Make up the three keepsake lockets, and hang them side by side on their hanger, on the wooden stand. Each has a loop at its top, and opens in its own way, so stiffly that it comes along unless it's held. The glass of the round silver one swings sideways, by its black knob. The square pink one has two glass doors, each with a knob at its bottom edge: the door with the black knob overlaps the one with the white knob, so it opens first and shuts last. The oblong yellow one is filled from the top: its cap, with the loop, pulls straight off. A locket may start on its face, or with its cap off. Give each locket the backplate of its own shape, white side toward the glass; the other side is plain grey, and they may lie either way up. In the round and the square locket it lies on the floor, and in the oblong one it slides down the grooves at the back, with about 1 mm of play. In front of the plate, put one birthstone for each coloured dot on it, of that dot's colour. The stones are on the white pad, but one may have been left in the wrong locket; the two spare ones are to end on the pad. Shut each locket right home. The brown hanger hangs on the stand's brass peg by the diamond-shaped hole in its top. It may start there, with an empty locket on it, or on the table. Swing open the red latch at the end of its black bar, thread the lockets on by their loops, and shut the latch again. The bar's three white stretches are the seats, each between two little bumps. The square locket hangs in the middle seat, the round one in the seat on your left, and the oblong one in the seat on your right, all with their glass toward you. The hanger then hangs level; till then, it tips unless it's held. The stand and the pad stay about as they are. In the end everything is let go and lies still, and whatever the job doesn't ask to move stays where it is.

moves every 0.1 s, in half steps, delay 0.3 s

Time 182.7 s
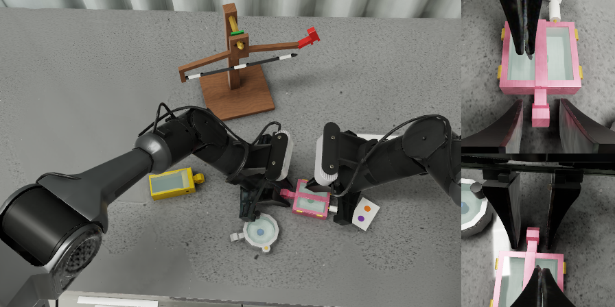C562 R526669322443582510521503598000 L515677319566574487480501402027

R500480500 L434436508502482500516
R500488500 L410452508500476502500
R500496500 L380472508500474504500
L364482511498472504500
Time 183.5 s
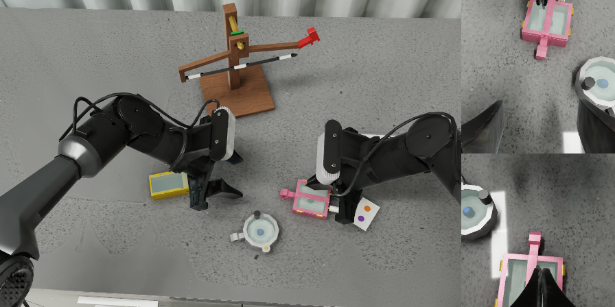C562 R525666321442581511520501598000 L492662323565576501501501400056

L402530506498478504500
L426532502498480502500
L460524501498490502500
L484514503
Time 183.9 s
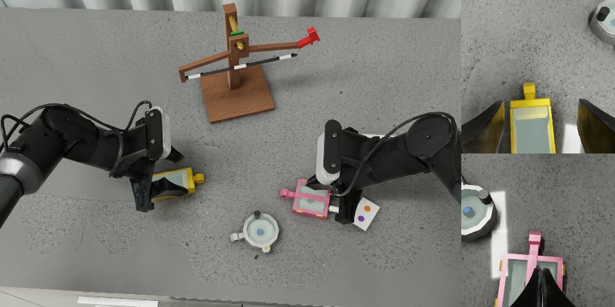C562 R525666321442581511520501598000 L469664325562578512518502402056

L496506502
L498506502
L498506502
L500506502
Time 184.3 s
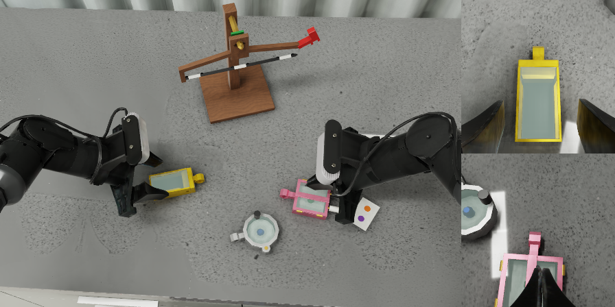C562 R525666321442581511520501598000 L462667325560579516524502403056

L500506500
L500506500
L500506500
L500506500
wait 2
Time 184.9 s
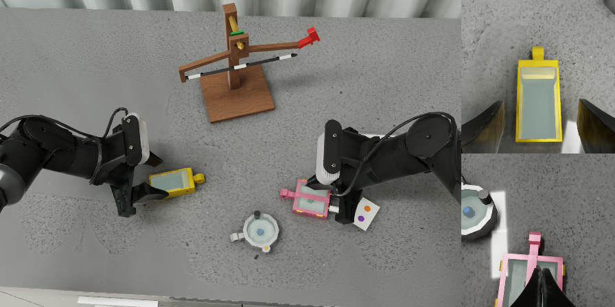C562 R525666321442581511520501598000 L462667325560579516523502403056

hold
hold
hold
L500510500
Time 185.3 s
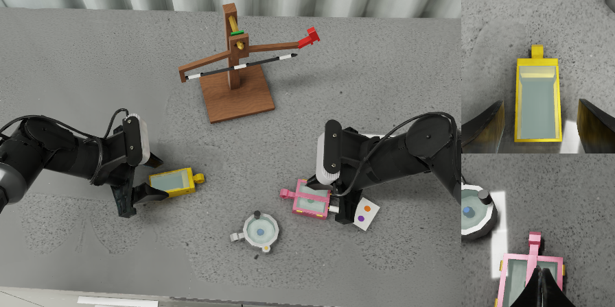C562 R525666321442581511520501598000 L462667325560579515523501403056

L500520500502498498500
L500528500
L500530502
L500530502
L500530500500502498500
L502520500
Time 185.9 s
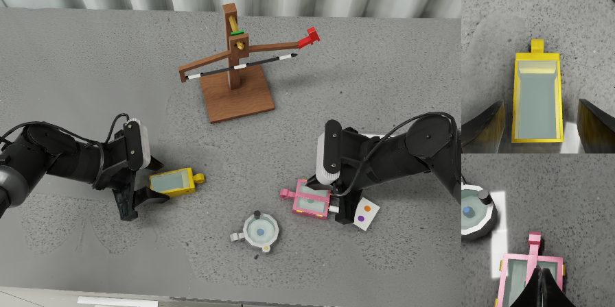C562 R525666321442581511520501598000 L462671325560578516524502403056

L502510498
hold
hold
hold
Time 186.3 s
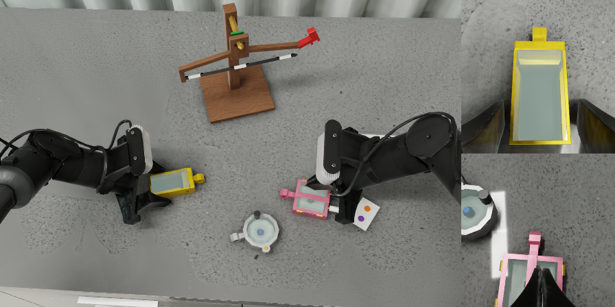C562 R525666321442581511520501598000 L462675325561578516524502403056

hold
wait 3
L502498498500500500460
L502498498500500500460
L500498498500500500460
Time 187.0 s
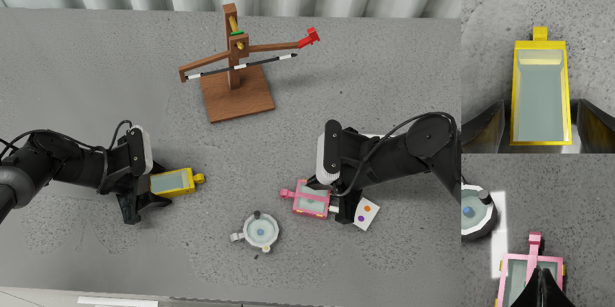C562 R525666321442581511520501598000 L462676325561578516524502403056

L500498498500500500461
L500498498500500500461
L500498498500500500461
hold
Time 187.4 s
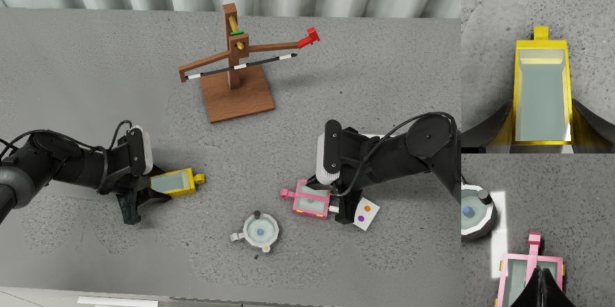C562 R525666321442581511520501598000 L462676325561578516524502403040

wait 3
R498494498497520492533 L502484500
R496490496497542486533 L502470500
R487482491501564490523 L506458496500502498490
R483480485508576495500 L507452493502500496490
R479476484515580513500 L517452483503500494490
R477472486520580526500 L524452474503500492490
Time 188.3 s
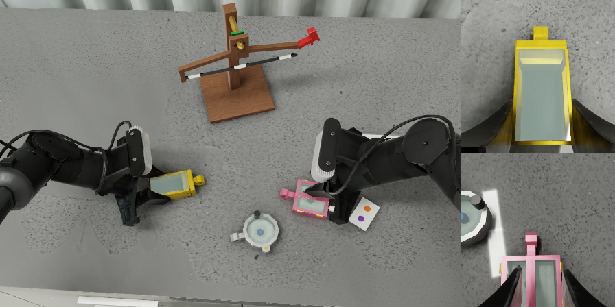C562 R525665320448583517533502594031 L462674324561578515523501403040

R471468486522572544500 L538454455503502490490
R467464489521564556500 L549454440501502488490
R463460489518552567500 L556456431499500486490
R461458489516544573500 L558458431499500486490
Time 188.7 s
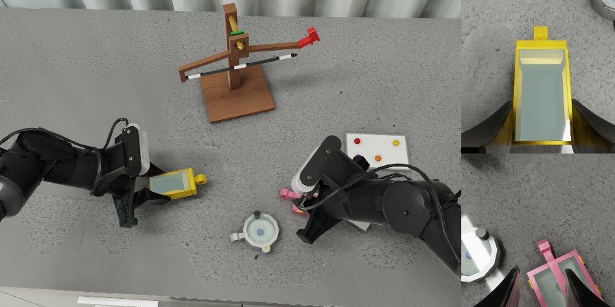C562 R520662314455580540569503572033 L464667320563576516522502402040

R470460497516540565500 L559466433499498486490
R478464504511526555500 L539478463499496490490
R476462500509522561500 L539480469499494490490
R465460493502514572500 L538484473501494490490
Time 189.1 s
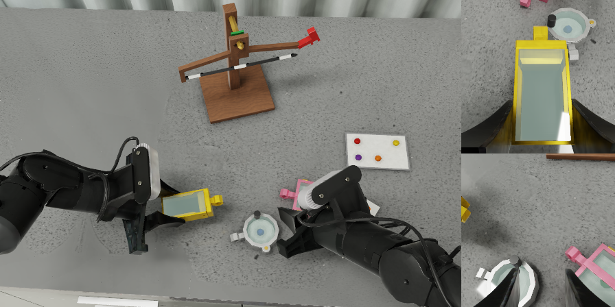C562 R512660308446562557583528548033 L472660307567573513518501402040

R452456482499508584500 L543488466501494488490
R448454478493502587500 L536494477501494488490
R450456478487498585500 L531498487501494488490
R454462480479494582500 L520498502501492492490
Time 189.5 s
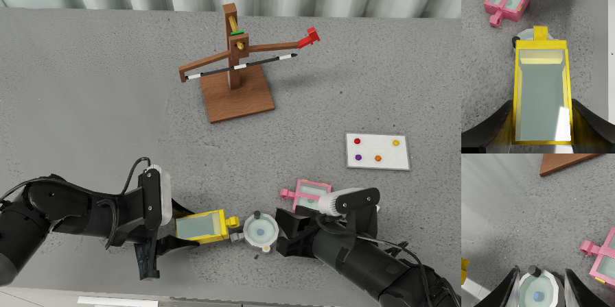C562 R511659307442550564580552531033 L477657299570570512517500401040

R456468480475490580500 L513498513501492494490
R460470483478488568500 L510496519504492496490
R467472485481486558500 L508496519504492496490
R471470488493486539500 L508494519502492498490
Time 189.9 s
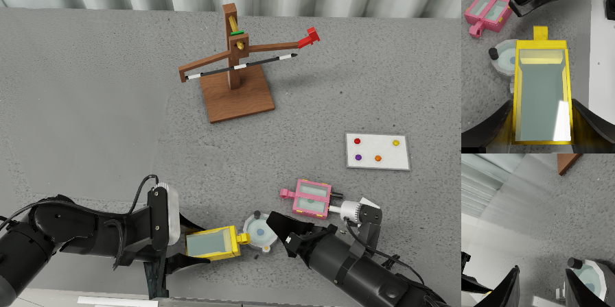C562 R506655304429529564546588511033 L482657292573567511516499401040

R475472488504486524500 L508494519502494498490
R475472490513486513500 L506496518
R477474492515488509500 L505496514
R477474492515488507500 L503498510
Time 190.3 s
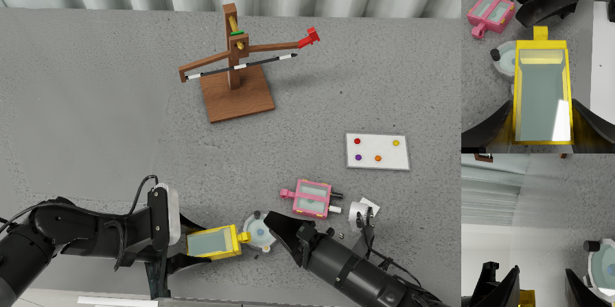C562 R504654303424520562521598494033 L482657293574566512517499402040

R479474492515488507500 L502498506
R481474494515490507500
R486474497513492509500
R490476499509496507500
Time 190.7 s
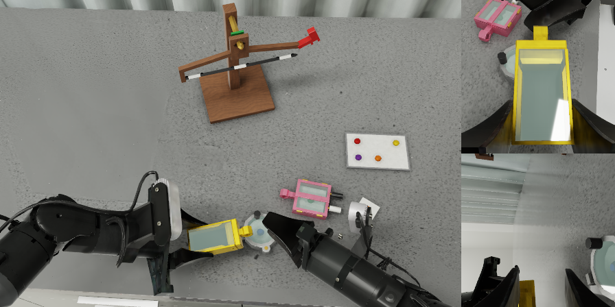C562 R504654302423519561520598495033 L483657295574566514519500402040

R494482501506498505500
R498490502
R500496500
hold
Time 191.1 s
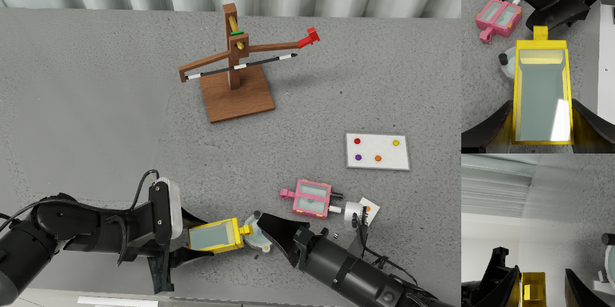C562 R502652302420515558518598500033 L483657295574566514519500402040

hold
hold
hold
R488502501
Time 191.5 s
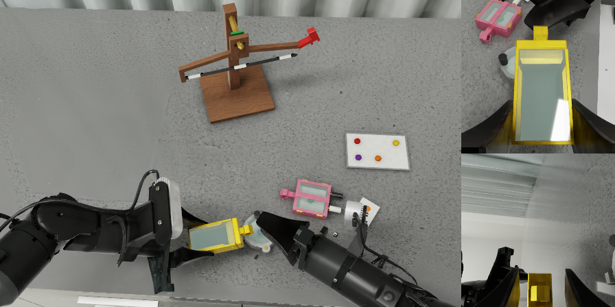C562 R501651302420513558517599502033 L483657295574566514519500402040

R476502500
R470500499
R472500500
R476502500
R476502500
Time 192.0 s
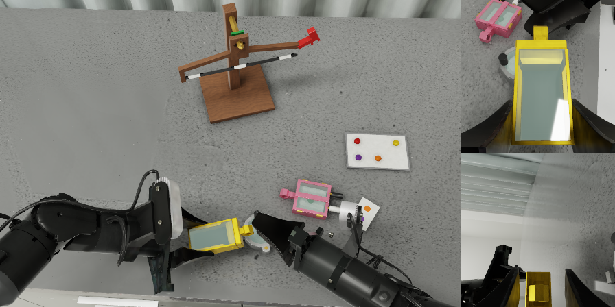C562 R499651301419513558518598502033 L483657295574566514519500402040

R484498499
R492496501
R498496500
R498496498
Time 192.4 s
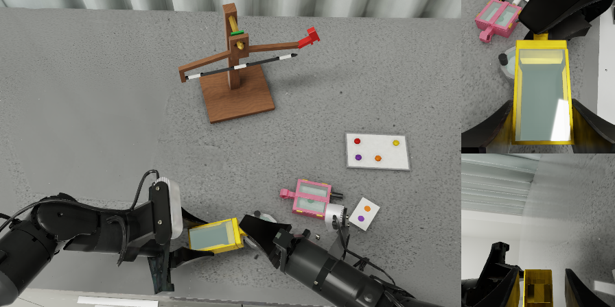C562 R495652301420514558518598501033 L483657295574566514519500402040

R498494498
R500494500
R500496500
R500496500
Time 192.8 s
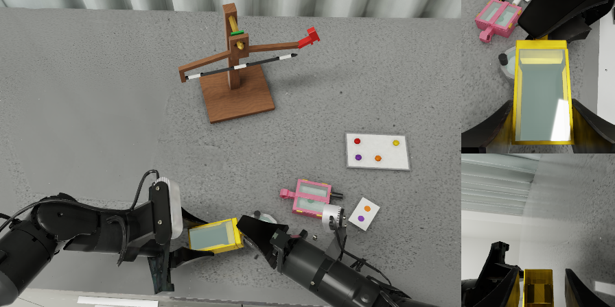C562 R494652301420514558518598501033 L483657295574566514519500402040

R498496498
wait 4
R502498500500498500467
R500498500500498500467
R500498498500498500482
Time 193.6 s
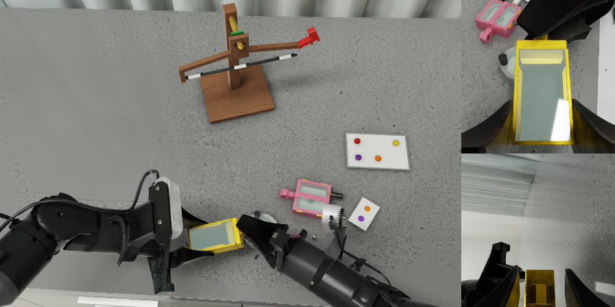C562 R494652301420514558518598501033 L483657295574566514519500402040

R500500498500498500485
R500500498500498500485
R500500498500498500485
hold
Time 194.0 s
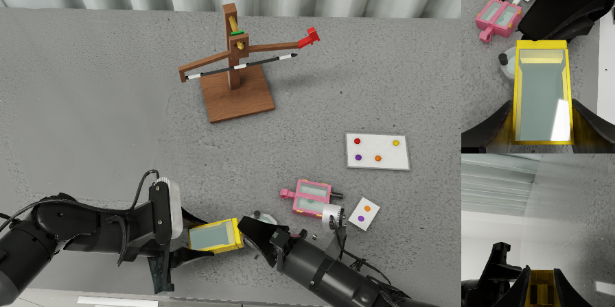C562 R494652301420513558517598501016 L483657295574566514519500402040

hold
hold
hold
R504498500 L496502498
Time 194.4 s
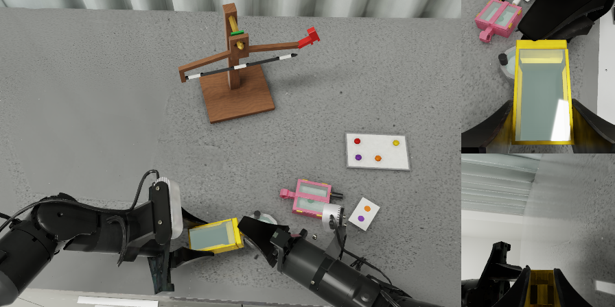C562 R494652301419513558517598501016 L483657295574566514519500402040

R508498499 L492502499
R510498501 L488504499
R514498503 L486504497
R519498506 L482506498
R521500506 L480508498
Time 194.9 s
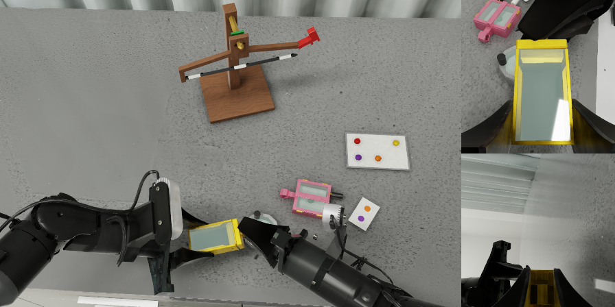C562 R494652301419514557518598502016 L483657294574566513518499402040

R523500506 L475510494
R527504506 L473510490
R523506506 L479508490
R514510505 L489506489
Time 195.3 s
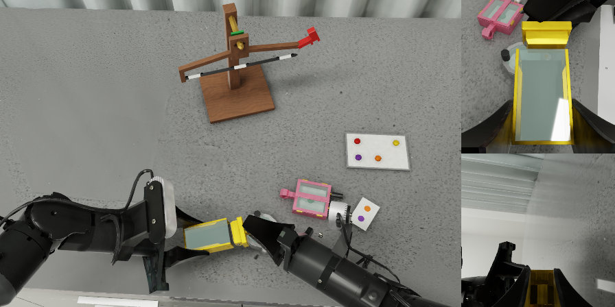C562 R496650301418512557516599503016 L481657295574565514520499402040

R508512503498504496490 L495506488
R506512503498504496490 L495506490
R506512505498504496490 L495506490
R506510505 L497506490
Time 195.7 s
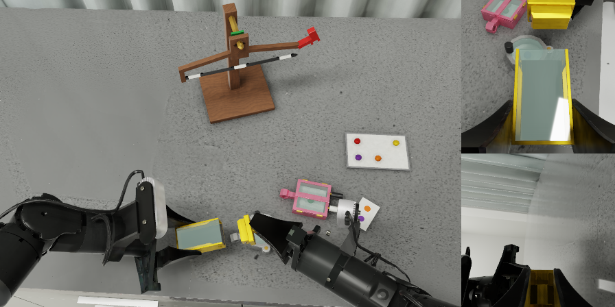C562 R499649301418511556516599503016 L478657295574565515520500402040

R504506504 L497504492
R502504504 L498502494
R502504504
hold
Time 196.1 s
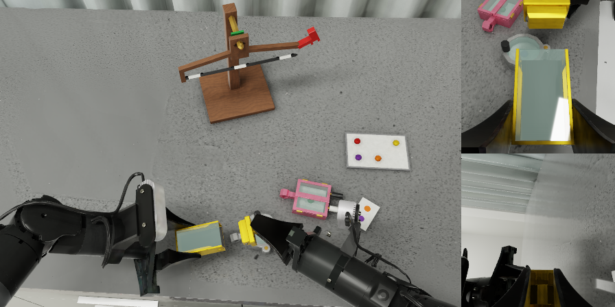C562 R499650301418513557517598503016 L478658294574566514519499402040

hold
hold
R506496526498504480490 L491502511500498504490
R514490549498506458490 L480502522499496508490
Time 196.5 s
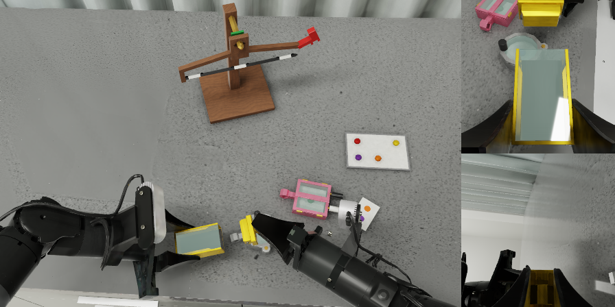C562 R499651302419513557518598502016 L478658294574566514519499402040

R525492582499512438490 L463512539499494512490
R533498604500516426490 L454520552497492514490
R542512617499522420490 L447532561497492516490
R547524623497526418490 L445540561497494516490
R550538622493528418490 L450542554497494514490
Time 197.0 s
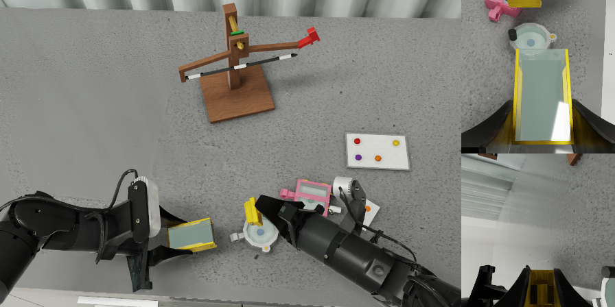C562 R502651311427532561540592500016 L474659297571569515521500402040

R554542620491526416490 L456540548497496512490
R555542610491526414490 L467536539499496512490
R555540600491528414490 L473532534501496512490
R553534580495528418490 L480528526501496510490
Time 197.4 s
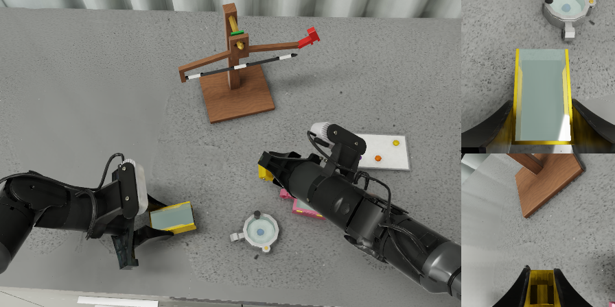C562 R507656331455559567574567492016 L465666306564575516526499403040

R550524564499528420490 L486526519501498506490
R544516540504524433490 L491524513
R542508527508520447490 L495522508
R539502513509516465490 L498522504
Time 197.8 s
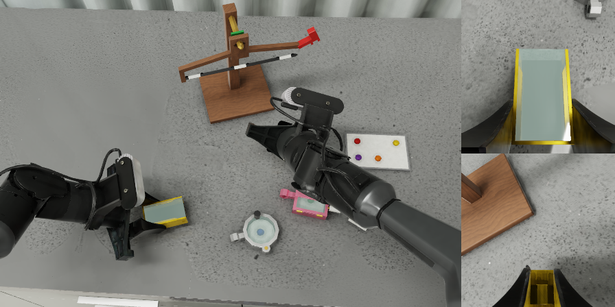C562 R513666348491575565593529478016 L461671310560578517528499404040

R537502507510514475490 L498524502
R538500503506512479490 L498518502
R536498499504512482490 L500510500
R538498497502510482490 L500506500
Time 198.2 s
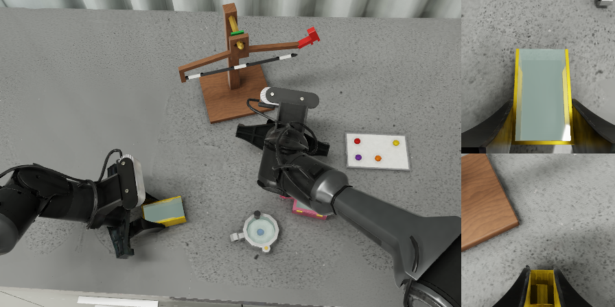C562 R513671352509574566596510475016 L461674311559579517527501404040

R538498495502510482490 L500504500
R538498495502510482490 L500504498
R538498495500510482490 L500504498
R540498495500510482490
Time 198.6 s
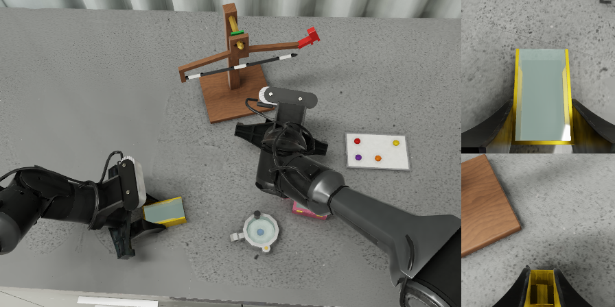C562 R513672353510573568596510475016 L461675312559578518528501404040

R540498495500510482490
R538498495501512484490
R530496495501510484490
R518494496501510484490
R508492497501510486490
R500490498501510490490
